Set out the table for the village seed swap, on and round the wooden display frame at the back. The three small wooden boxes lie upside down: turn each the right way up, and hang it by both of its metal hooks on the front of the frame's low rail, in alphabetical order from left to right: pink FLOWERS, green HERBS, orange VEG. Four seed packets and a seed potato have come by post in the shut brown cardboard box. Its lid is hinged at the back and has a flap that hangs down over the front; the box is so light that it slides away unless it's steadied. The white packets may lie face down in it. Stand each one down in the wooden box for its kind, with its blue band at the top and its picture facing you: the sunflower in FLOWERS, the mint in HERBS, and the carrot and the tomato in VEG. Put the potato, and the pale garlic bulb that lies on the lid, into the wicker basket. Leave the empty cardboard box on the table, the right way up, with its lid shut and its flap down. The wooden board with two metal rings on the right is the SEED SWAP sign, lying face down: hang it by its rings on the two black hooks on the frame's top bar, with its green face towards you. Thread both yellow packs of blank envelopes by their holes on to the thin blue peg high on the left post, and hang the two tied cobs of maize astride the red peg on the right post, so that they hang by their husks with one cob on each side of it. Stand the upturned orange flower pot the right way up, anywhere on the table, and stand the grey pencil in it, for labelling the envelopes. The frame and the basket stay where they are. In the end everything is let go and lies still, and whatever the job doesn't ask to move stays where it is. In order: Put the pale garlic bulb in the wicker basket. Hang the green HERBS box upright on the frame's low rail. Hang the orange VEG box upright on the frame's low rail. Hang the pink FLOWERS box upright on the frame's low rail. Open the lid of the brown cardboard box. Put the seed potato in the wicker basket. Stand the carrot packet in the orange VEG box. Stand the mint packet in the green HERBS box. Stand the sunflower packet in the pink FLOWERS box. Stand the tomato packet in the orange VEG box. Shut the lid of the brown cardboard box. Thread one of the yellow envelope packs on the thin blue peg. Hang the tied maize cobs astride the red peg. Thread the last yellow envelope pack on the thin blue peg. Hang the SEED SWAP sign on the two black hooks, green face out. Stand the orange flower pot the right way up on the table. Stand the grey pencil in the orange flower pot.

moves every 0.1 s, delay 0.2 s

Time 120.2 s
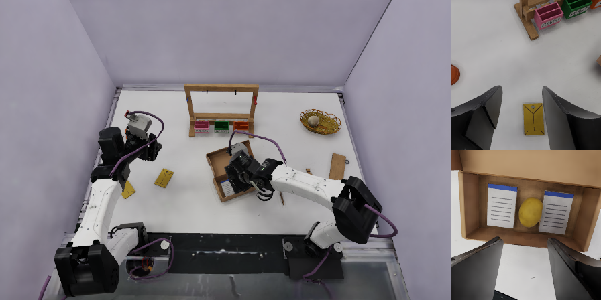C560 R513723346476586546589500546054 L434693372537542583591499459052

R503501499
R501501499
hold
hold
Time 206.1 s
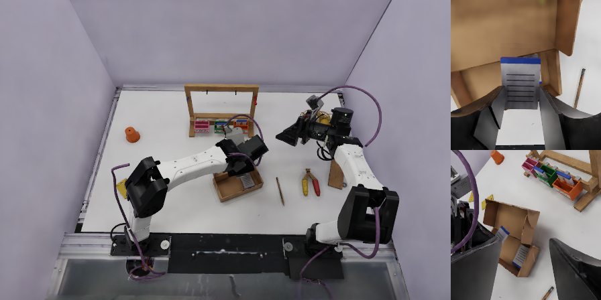C560 R545686379416525547553553566059 L510715357508585552596480518043

R459494493494483517500 L511466511507522478490
R460498493493483517500 L511467509508522478490
R459497494493483517500 L510467507508524478490
R465498493495485514500 L508473503507520481490
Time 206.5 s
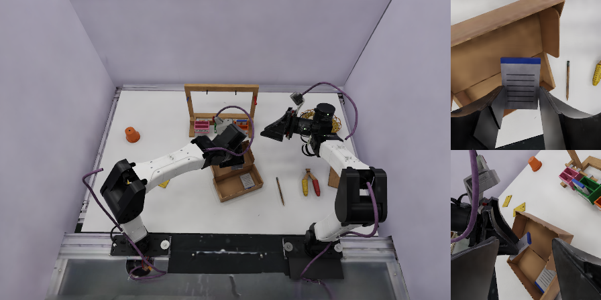C560 R530685381406510532530566569064 L508709362531580551593463501043

R464501491494485514506 L504468508508520479490
R466496490495486514506 L506464507510523477490
R471495491497488512505 L503463507510526474490
R475496491498489509500 L500462509511527473490
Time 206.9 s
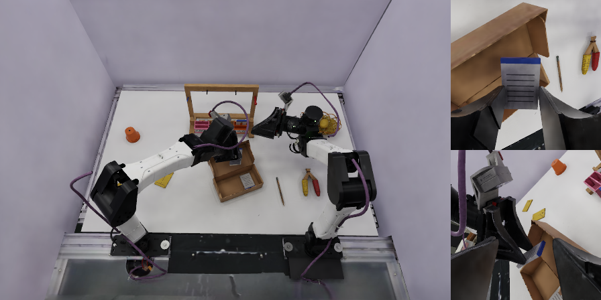C560 R521685382402497521512573567068 L506706365548574547587452488043

R486489492502493506500 L501461508512529472490
R493486495504496504500 L503460505513530472490
R494493495503497502500 L503461502514531472490
R494498496501497501500 L501463501514531472490
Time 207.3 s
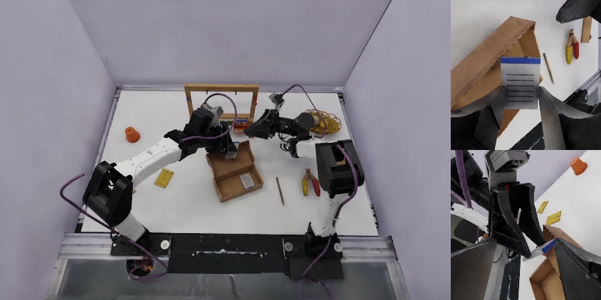C560 R515685380401490513500576564070 L502702371567562540574437474043

R494500497 L500467500514532473490
R494501498 L498473500513532474490
R494502498 L501479495510526480490
R496503499 L500477494511524481490
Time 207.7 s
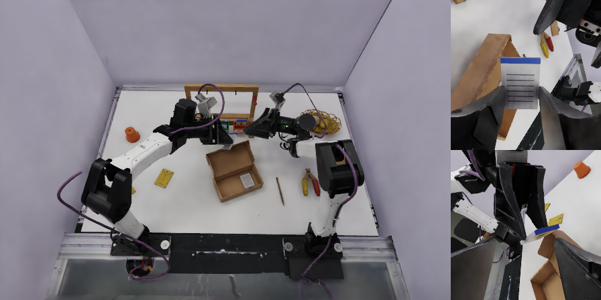C560 R514683380401488512499575566070 L500695375585543529552426457043

R498502500 L500472494512523482490
L498471497513522481490
L497475498511518485490
L497476496511517486490
